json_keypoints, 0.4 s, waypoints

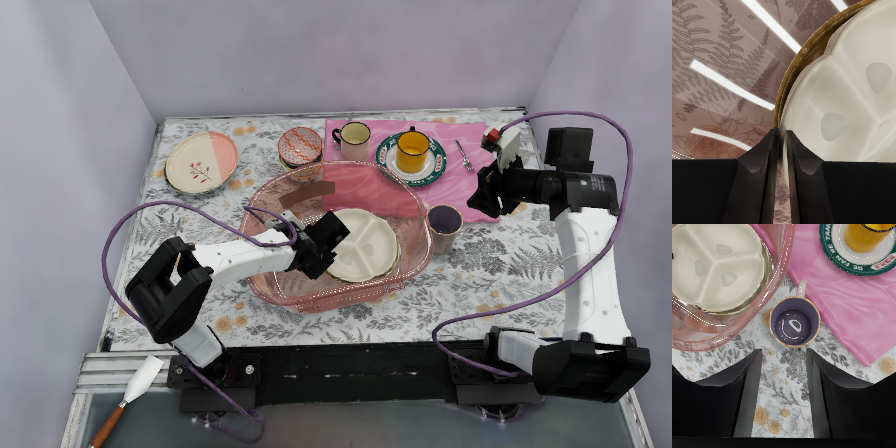R 270 -247 282, 57 58 -59, 71 -71 -1, 33. L 234 70 58, 47 3 -88, 62 -73 30, 6. Camera -208 18 982, 51 1 -86, -1 -100 -2
{"right": {"points": [201.9, -316.6, 352.6, 251.0, -228.3, 282.7, 288.8, -265.9, 282.0]}, "left": {"points": [177.5, 66.9, 163.7, 241.5, 60.9, 61.5, 225.7, 79.4, 53.8]}}

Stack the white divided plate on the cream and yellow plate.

{"right": {"points": [201.9, -316.7, 352.8, 250.9, -228.1, 282.8, 289.2, -266.4, 282.1]}, "left": {"points": [176.2, 68.2, 163.3, 247.5, 52.5, 64.2, 213.7, 92.4, 48.6]}}
